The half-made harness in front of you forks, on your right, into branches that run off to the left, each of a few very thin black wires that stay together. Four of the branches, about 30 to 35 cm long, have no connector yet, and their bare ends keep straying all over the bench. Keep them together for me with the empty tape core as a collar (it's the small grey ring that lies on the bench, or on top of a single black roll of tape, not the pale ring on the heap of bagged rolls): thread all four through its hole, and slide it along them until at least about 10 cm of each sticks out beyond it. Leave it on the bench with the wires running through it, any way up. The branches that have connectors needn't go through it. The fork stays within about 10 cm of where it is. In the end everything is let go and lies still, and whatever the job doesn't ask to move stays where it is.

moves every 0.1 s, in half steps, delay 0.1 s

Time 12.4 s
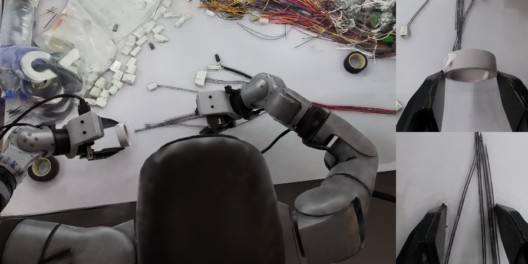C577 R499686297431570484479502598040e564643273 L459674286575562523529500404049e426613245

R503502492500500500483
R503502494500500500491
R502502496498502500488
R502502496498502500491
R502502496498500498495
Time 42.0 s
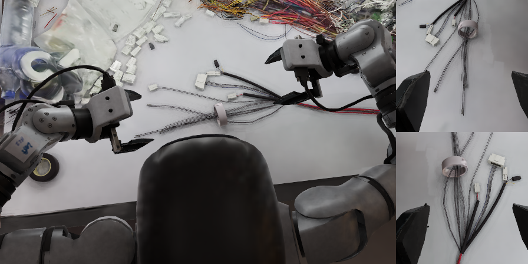C577 R534658310430570488485502599079e579620270 L476651290575562524530501405079e425605238

hold
hold
hold
hold
hold
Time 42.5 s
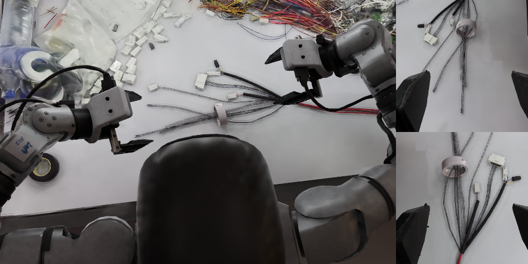C577 R534658310430570488485502599079e579620270 L476651289575562523529501404079e425605238

hold
hold
hold
hold
hold
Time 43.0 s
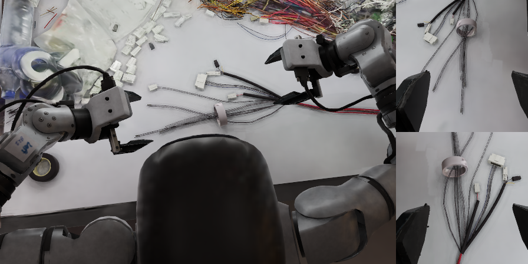C577 R534658310430570488485502599079e579620270 L475652289575562523529500404079e425605238

hold
hold
hold
hold
hold
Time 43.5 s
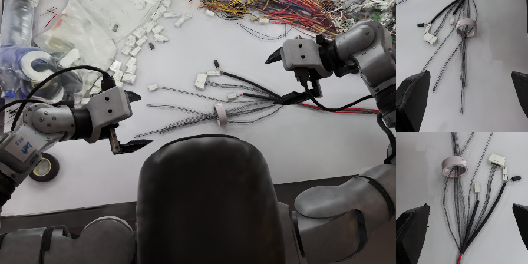C577 R534658310430570488485502599079e579620270 L475651289575562523529500404079e425605238

hold
hold
hold
hold
hold
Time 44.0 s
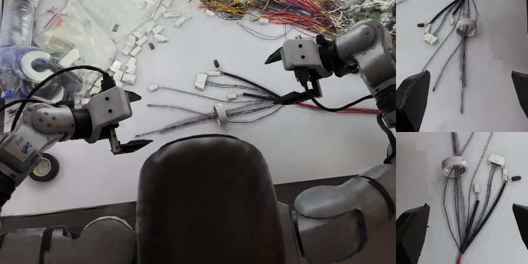C577 R534658310430570488485502599079e579620270 L475651289575562523529500404079e425605238

done
